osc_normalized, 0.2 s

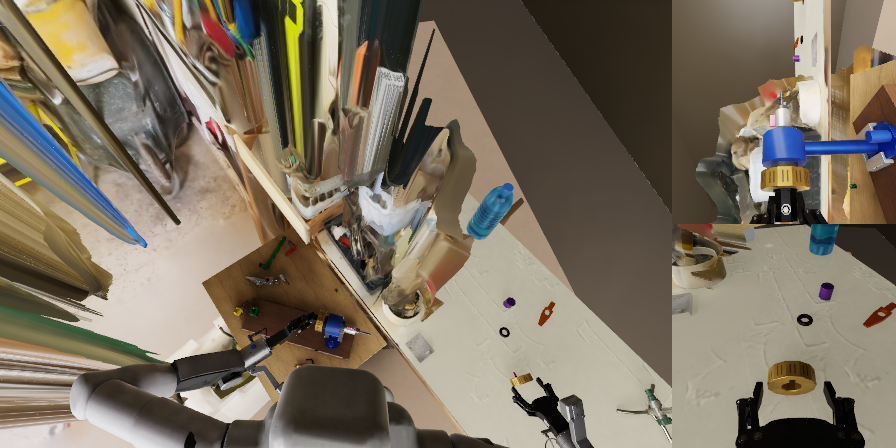R 174 -523 41, 81 30 -51, 35 -94 0, 70. L 318 87 99, 58 -81 -1, -1 0 -100, 24. Camera 37 12 1202, 47 2 -88, 5 -100 1

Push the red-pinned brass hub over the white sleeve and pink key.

[0.022, 0.010, -0.010, -0.003, -0.012, 0.010, -1.00, 0.000, 0.000, 0.000, 0.000, 0.000, 0.000, 1.00]
